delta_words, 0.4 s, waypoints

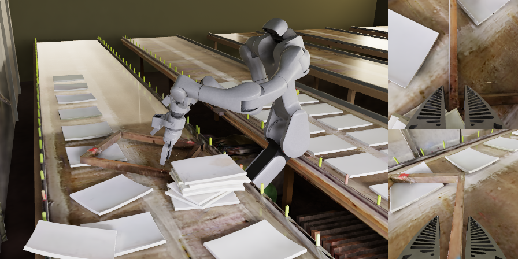R -216 794 2149, -71 70 8, 21 11 97, 65. L -132 772 1726, -23 95 21, 31 -13 94, 46. Camera 875, 0 34 94, 100 0 0

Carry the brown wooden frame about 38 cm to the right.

R down 1 away 4 tipaway 1 open 1 L left 2 down 30 away 9 cw 3 tipright 2 open 1
